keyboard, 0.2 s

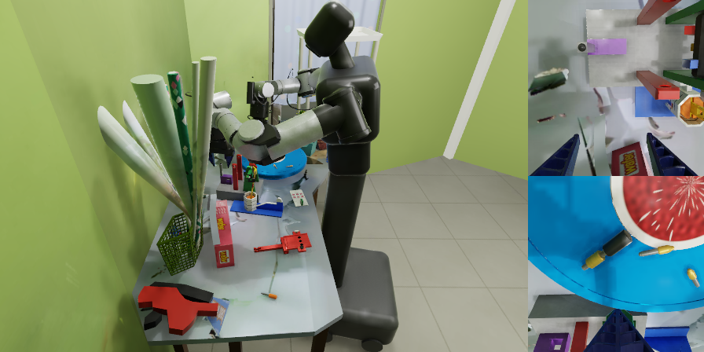R -28 754 1306, -4 97 -25, 98 0 -18, 0. L -174 690 1084, 4 98 21, 98 0 -18, 57. Camera 886, 0 57 82, 100 0 0

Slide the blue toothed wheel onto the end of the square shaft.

R> r1 s2
